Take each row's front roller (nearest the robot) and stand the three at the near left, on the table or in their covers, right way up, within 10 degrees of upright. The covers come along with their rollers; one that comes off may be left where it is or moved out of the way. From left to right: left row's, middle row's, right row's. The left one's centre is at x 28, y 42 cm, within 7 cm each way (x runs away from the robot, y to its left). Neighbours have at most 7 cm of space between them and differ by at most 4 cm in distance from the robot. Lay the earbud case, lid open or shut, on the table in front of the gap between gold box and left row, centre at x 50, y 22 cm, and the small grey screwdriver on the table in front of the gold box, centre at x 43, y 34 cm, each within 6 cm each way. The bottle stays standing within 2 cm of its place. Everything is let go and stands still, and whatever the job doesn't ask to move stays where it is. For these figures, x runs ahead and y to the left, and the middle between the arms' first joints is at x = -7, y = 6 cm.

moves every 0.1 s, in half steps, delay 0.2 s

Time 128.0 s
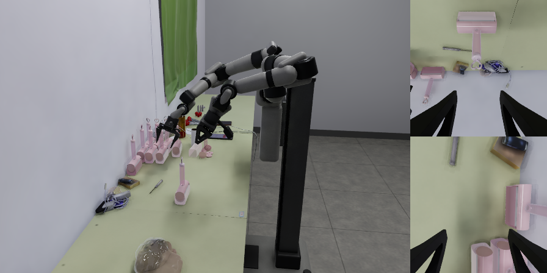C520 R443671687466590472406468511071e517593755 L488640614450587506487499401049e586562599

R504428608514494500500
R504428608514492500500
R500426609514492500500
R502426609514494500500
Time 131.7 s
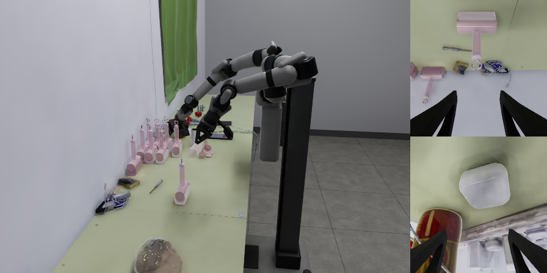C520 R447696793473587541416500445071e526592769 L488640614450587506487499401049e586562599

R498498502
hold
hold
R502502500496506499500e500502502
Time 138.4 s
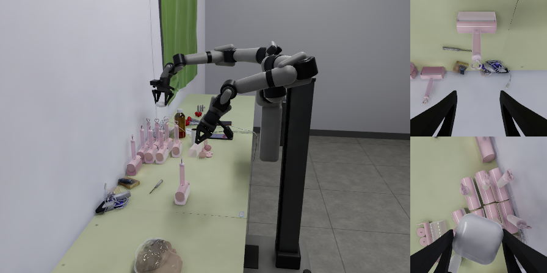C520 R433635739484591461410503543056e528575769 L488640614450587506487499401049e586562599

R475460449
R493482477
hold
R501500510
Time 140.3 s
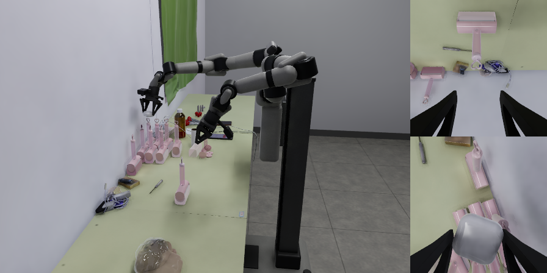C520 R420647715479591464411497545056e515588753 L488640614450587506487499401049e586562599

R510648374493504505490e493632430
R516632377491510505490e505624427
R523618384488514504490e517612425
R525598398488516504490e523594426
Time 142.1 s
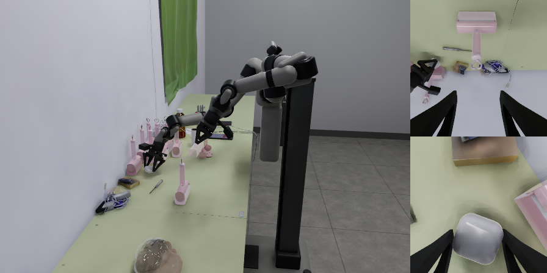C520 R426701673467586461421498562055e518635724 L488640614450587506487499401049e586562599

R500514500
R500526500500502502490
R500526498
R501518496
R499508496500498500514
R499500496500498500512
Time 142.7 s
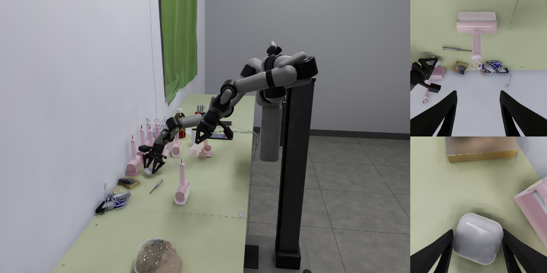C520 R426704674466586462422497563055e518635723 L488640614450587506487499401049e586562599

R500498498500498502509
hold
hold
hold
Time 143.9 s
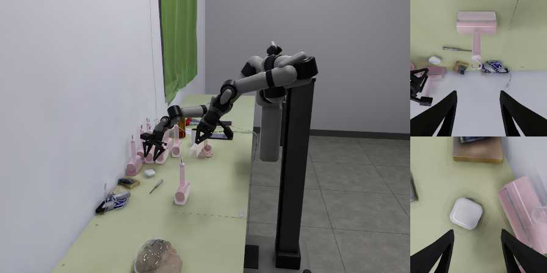C520 R426687683469588465414489550052e517632736 L488640614450587506487499401049e586562599

R492416578519472508500
R494418577519470508500
R494420575517472508500
R495422573517474506500
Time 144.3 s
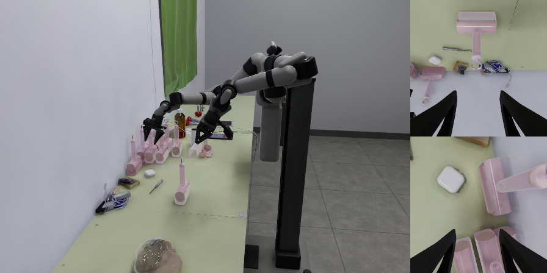C520 R424672698471591471407480531050e516622751 L488640614450587506487499401049e586562599

R500456544510484503500
R502482514504494501500
R505498491
R505502491
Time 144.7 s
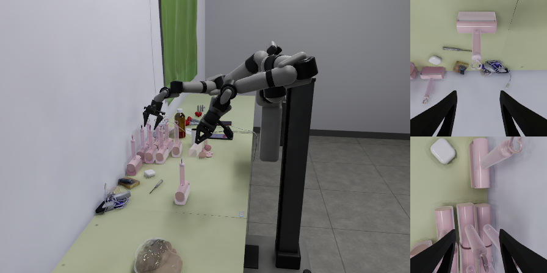C520 R423659711470592477405473516050e517612761 L488640614450587506487499401049e586562599

R505500491
R505500491
R503500494
R501502496
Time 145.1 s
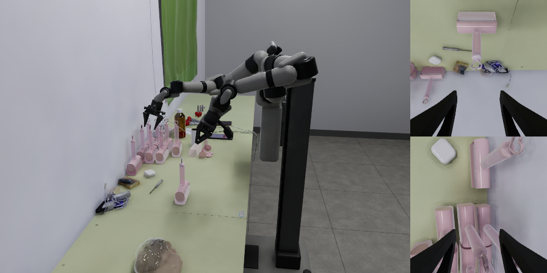C520 R423659710470592477405473516050e517612761 L488640614450587506487499401049e586562599

R501502496
hold
hold
hold
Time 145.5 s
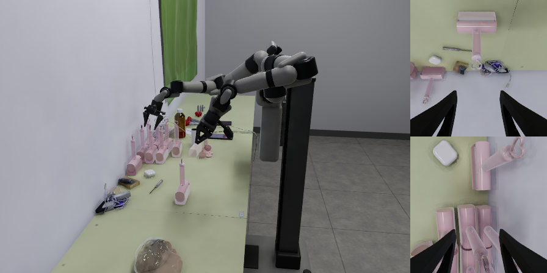C520 R423659710470592476405473515050e517612761 L488640614450587506487499401049e586562599

R500498500502498502500e500496502
R496488499511488509500e501486504
R489474495523474521500e501470508
R481456496532462532500e502452512
R480442499541452539500e504438516
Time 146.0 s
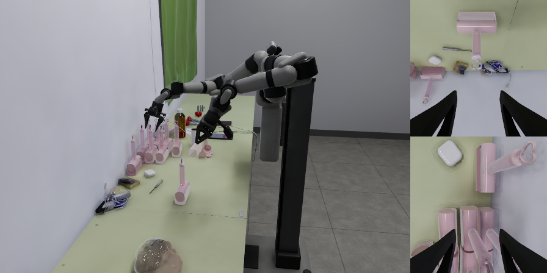C520 R425660708471593477404472507050e517611761 L488640614450587506487499401049e586562599

R490446499548446540500e508430517
R504454498551438538500e514424518
R517464504552434532500e518420518
R528476517554434525500e524418517
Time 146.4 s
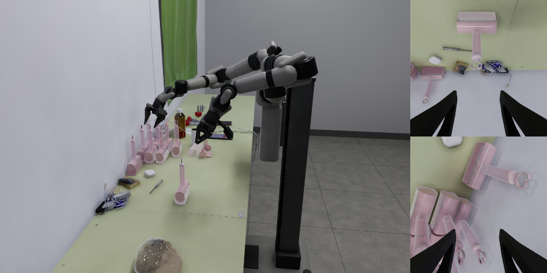C520 R424654705456589490419455463050e519600763 L488640614450587506487499401049e586562599

R538488531553438517500e530420516
R548500542550442510500e532424514
R551504554545448504500e536430512
R552506560540456499500e536438510
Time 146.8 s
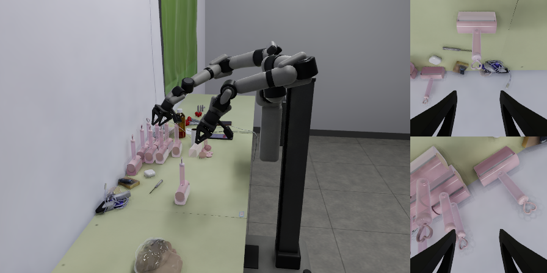C520 R433654707448585499453470417050e523586766 L488640614450587506487499401049e586562599

R546502559534466498500e531450508
R534498548524474499500e525462507
R518496530514484500500e517476504
R502492514506494501500e508488501
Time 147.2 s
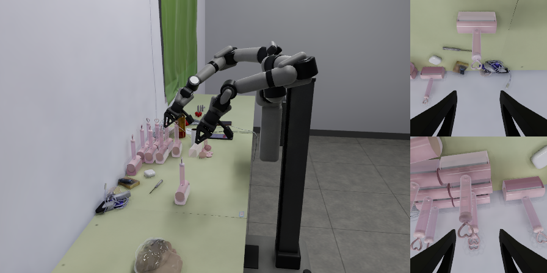C520 R445658717451587507479495402050e529575768 L488640614450587506487499401049e586562599

R494490501
R494490501
R494490501
R494490501
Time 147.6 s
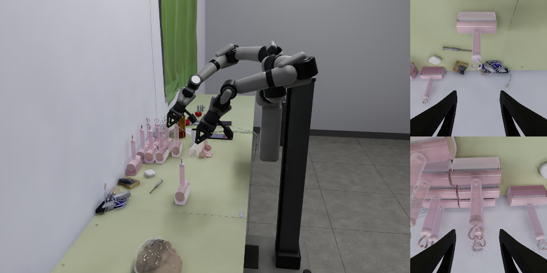C520 R447659720451587508483500401050e530573768 L488640614450587506487499401049e586562599

R494492501
R496494501
R496496501
R498496500
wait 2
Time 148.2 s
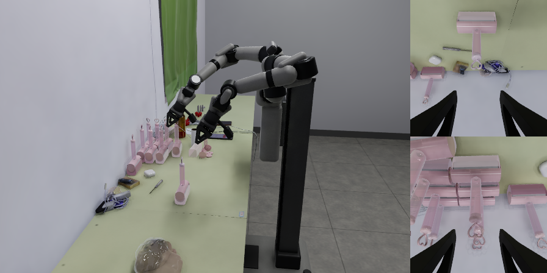C520 R446658720450586508484500401050e530573768 L488640614450587506487499401049e586562599

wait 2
R489518506
R477536509498498500500
R469556510498496500500
R471570506
R474564499
R477552495
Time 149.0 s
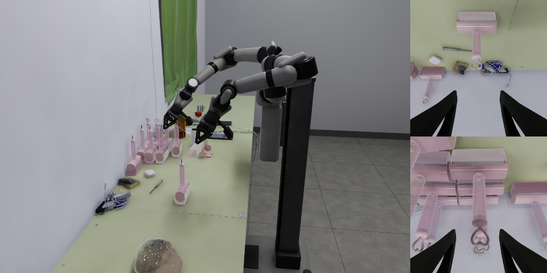C520 R441664723448585507485500401050e528577767 L488640614450587506487499401049e586562599

R479542493
R479540495
R491528493500498498492
R499514492500498498492
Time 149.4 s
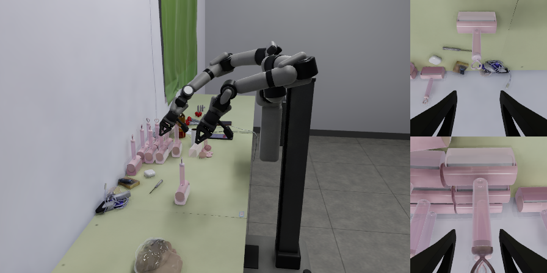C520 R435673724449586507486500401050e523584764 L488640614450587506487499401049e586562599

R503504492500498498485
R501502496500500498485
R499502496500500500485
R499502496498500500485
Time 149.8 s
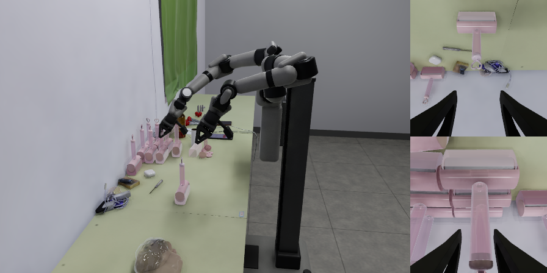C520 R435675724449586507487500401033e522586763 L488640614450587506487499401049e586562599

R500502498500500500486
R502502498500500498487
R500502498500500500492
R502502498500500500492
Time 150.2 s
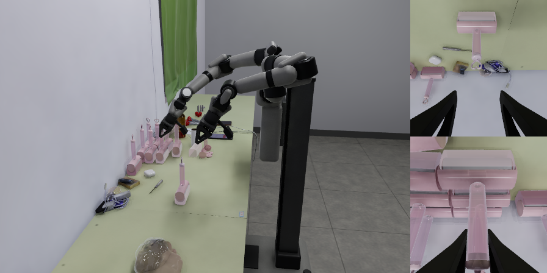C520 R435675723449586507487500401022e522586763 L488640614450587506487499401049e586562599

R505472479500500500492
R513442460
R517420427
R515410409
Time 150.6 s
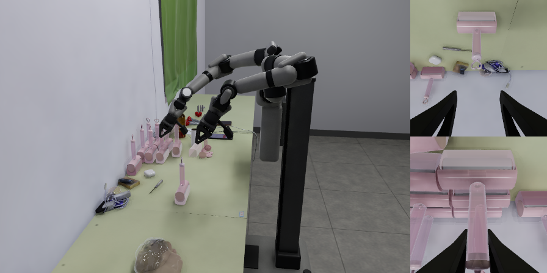C520 R436674722450586507486500401022e522585762 L488640614450587506487499401049e586562599

R520420403
R523428400
R513454442
R501478480
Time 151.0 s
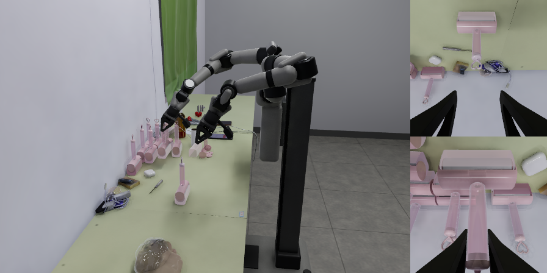C520 R440659705451587507487500401022e522578759 L488640614450587506487499401049e586562599

R499494506
R501498506
R499498506
R499498506
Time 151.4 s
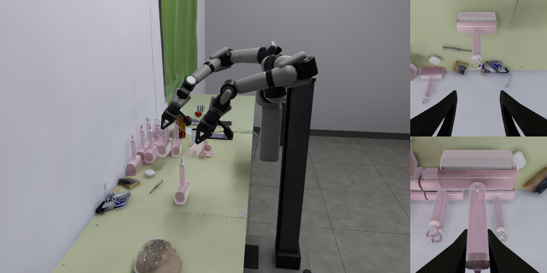C520 R441655698449586505488499401022e522576757 L488640614450587506487499401049e586562599

R501498504
R499498504
R498498502
hold
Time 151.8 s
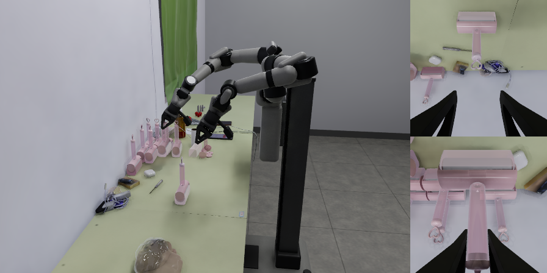C520 R441655699450586506487499401022e522576757 L488640614450587506487499401049e586562599

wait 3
R504508487e495506495
R520532451504498499490e483524480
R548562403506496499490e469548460
R583582348504492498490e458570439
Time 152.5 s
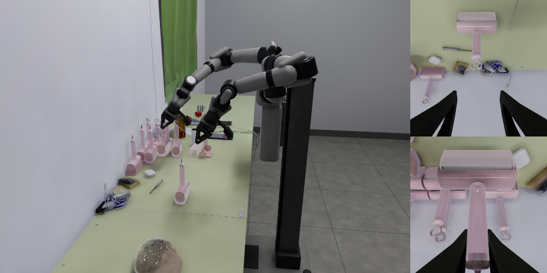C520 R441655699449586508485500401022e521578756 L488640614450587506487499401049e586562599

R610578324502492498490e460580424
R620554323498494498490e467578419
R624530339494496499490e478570424
R610514371492496497490e488554437
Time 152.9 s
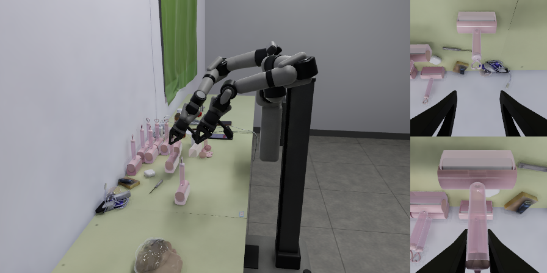C520 R456668673449585511485504401022e515588745 L488640614450587506487499401049e586562599

R572504418492496497490e495534460
R530500464e498516484
R505500491
hold
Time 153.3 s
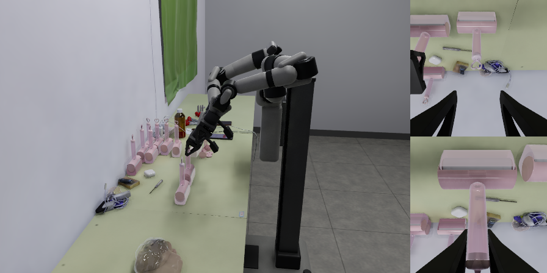C520 R474671651451587506487500401022e512597734 L488640614450587506487499401049e586562599

hold
hold
hold
hold
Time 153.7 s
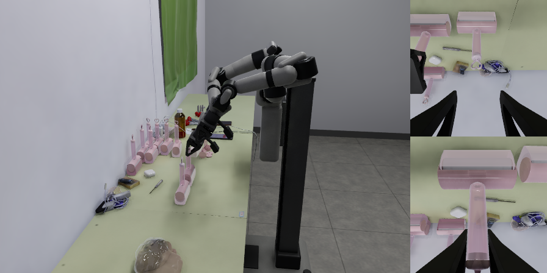C520 R474671651450587506487500401022e512598734 L488640614450587506487499401049e586562599

hold
R500514500500500502490
R500528498
R502528498
R499514494
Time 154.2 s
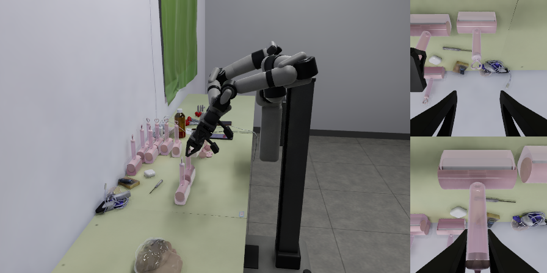C520 R474672651450586507487500401022e512598734 L488640614450587506487499401049e586562599

R499506494498500500529
R499504496498500500529
R500504498500500500522
hold
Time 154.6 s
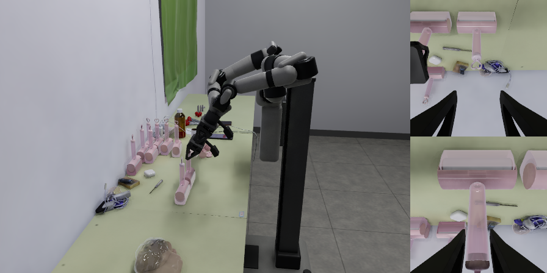C520 R474675651450586507487500401037e512600733 L488640614450587506487499401049e586562599

hold
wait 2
R518472496
R533442494
R550414496e503434508
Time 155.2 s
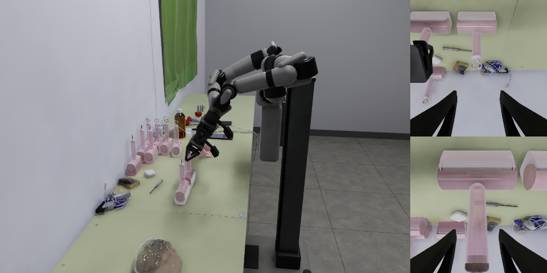C520 R474675651450586507487500401049e512599733 L488640614450587506487499401049e586562599

R545402502e507418509
R523408541502500502500
R503418570502498502500
R484432599504498499500
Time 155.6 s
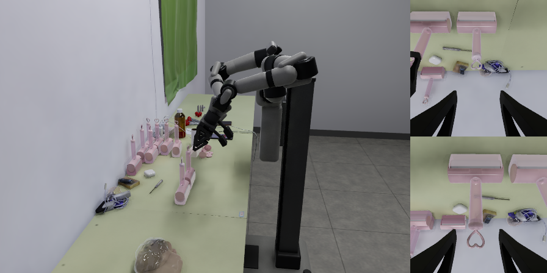C520 R484660650450586505488499401049e513589736 L488640614450587506487499401049e586562599

R479438604e546426593
R481438601502498500500e556424588
R480432597502496502500
R482432595500494502500
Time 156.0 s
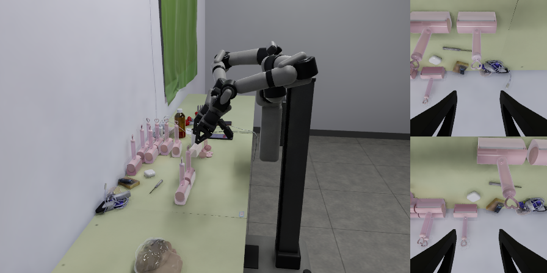C520 R482646667450586505490500401049e519578752 L488640614450587506487499401049e586562599

R482436597
R484438595500496500500
R485438589
R493462555
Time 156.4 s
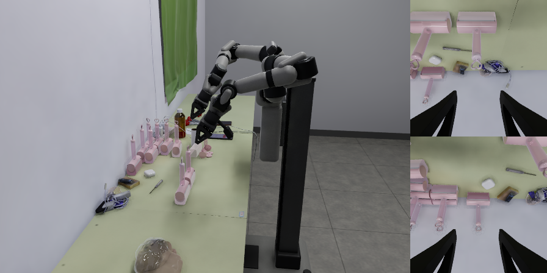C520 R478634685449586503494500400049e531569767 L488640614450587506487499401049e586562599

R500486518
R507498495
R509498495
R509498495
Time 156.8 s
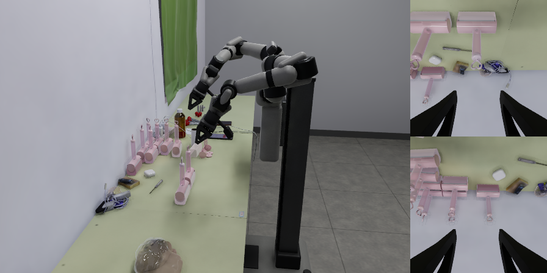C520 R475628695448586503493499400049e539565774 L488640614450587506487499401049e586562599

R509498495
R504498498
hold
hold
hold
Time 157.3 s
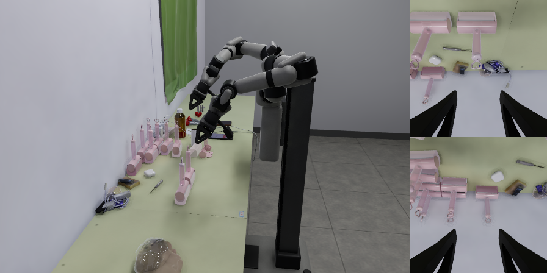C520 R476628694449586502494499400049e539565774 L488640614450587506487499401049e586562599

R491502509e503506508
R468512536494498503500e510524527
R440530578489500507500e525548553
R428564632489506507500e541566571
R441596669496508502500e556570573
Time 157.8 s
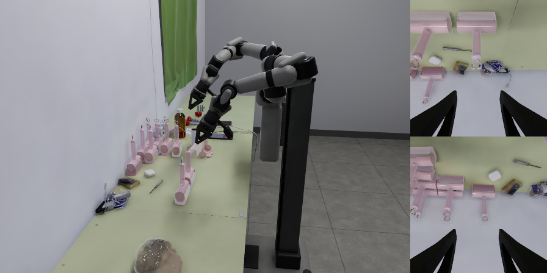C520 R474628696447585498499496400049e541568777 L488640614450587506487499401049e586562599

R470618687504506498500e563564566
R499624684509506491500e565552552
R522614656512506486500e555536537
R523578602509504491500e535522522
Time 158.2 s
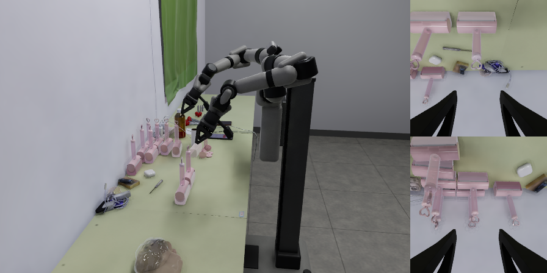C520 R464645726445583496498494400049e550579789 L488640614450587506487499401049e586562599

R510534547506502497500e515510510
R500508516
R495500509
R497500508
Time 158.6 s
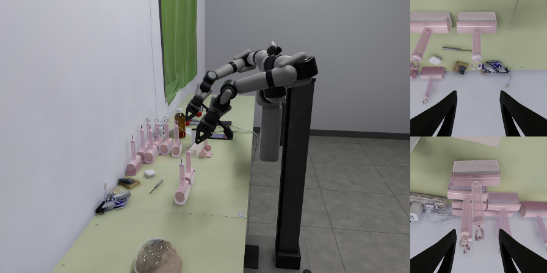C520 R468658743450587501496499400049e557584794 L488640614450587506487499401049e586562599

R497502506
R497502506
R499500504
hold
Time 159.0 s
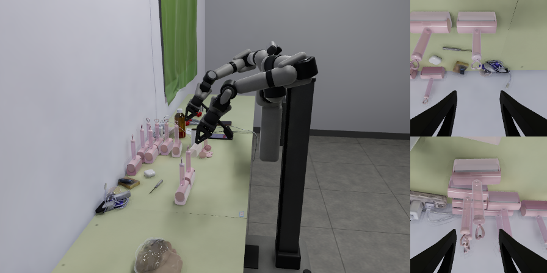C520 R468658744450586502496499400049e557584794 L488640614450587506487499401049e586562599

hold
R484518502
R470536504
R460554503498498498500
R459562497496496497500
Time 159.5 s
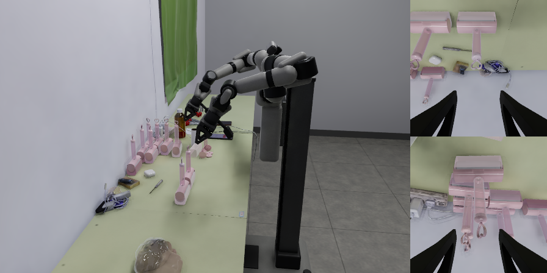C520 R465659745448586503496501400049e556585794 L488640614450587506487499401049e586562599

R471542496
R479536491
R475536493
R471542496
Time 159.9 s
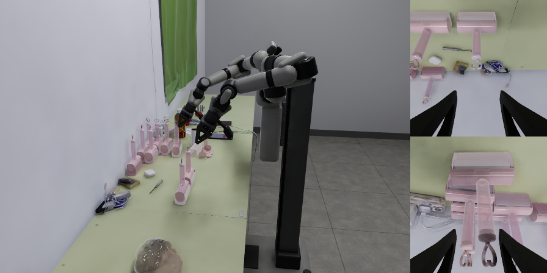C520 R458668746449586502496500400049e549593792 L488640614450587506487499401049e586562599

R477542495
R487524494498498498492
R497510494498500500492
R501502496500500500485
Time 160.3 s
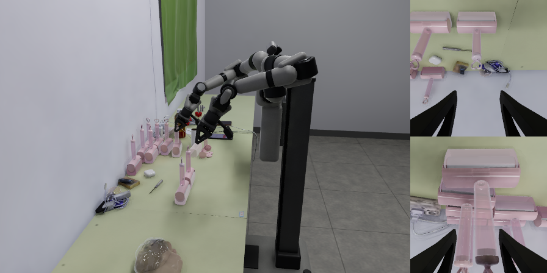C520 R453674746449586502497500400048e545598790 L488640614450587506487499401049e586562599

R502502498500500500485
R500502500500500500485
R500502500500500500485
R500502498500500500486
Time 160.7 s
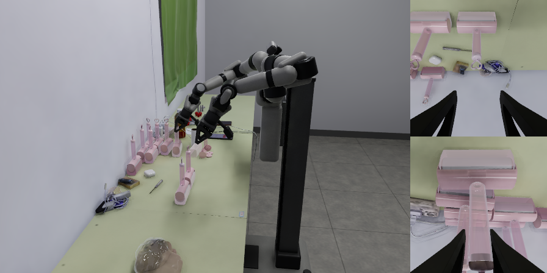C520 R453675746449586501497500400026e544598790 L488640614450587506487499401049e586562599

R500502498500500500487
R502502498500500500492
R500502498500500500492
R506470487500502500492
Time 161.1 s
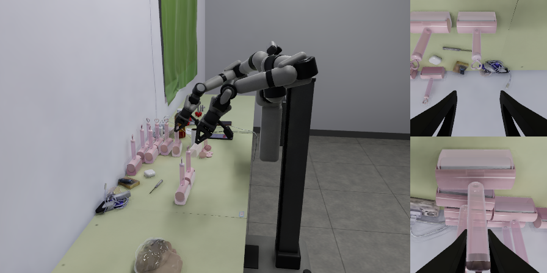C520 R453675746449586501497500400022e544598790 L488640614450587506487499401049e586562599

R513442474500504500490
R505426443498512500490
R487424433501522504490
R489452447498512502490
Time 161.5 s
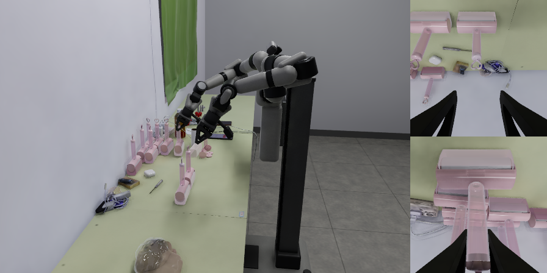C520 R455671742451587503494500400022e544597790 L488640614450587506487499401049e586562599

R498478470
R500496502
R499496506
R499496504
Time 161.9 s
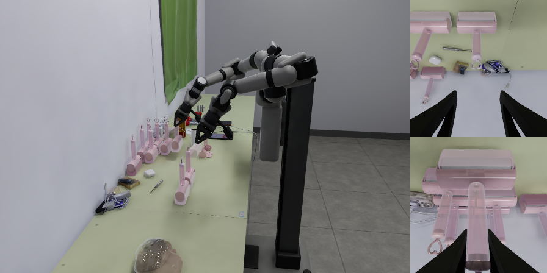C520 R454663733450586506488500401022e541595788 L488640614450587506487499401049e586562599

R499496504
R501496504
R500496502
hold
hold
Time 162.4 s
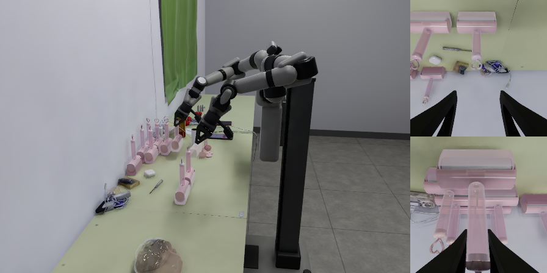C520 R454663734450587506487500401022e542595788 L488640614450587506487499401049e586562599

hold
R505508475e491510495
R520532417502500502490e469532478
R549552347504500503490e446560455
R591554281500494500490e431582434
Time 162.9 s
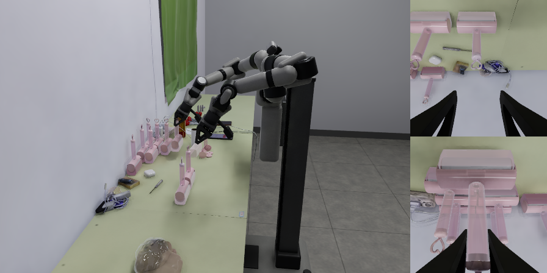C520 R453663732450586508486501401022e540596787 L488640614450587506487499401049e586562599

R613532280496494499490e434584424
R608506323494498501490e448568428
R580496385e469544448
R534494449e487520475
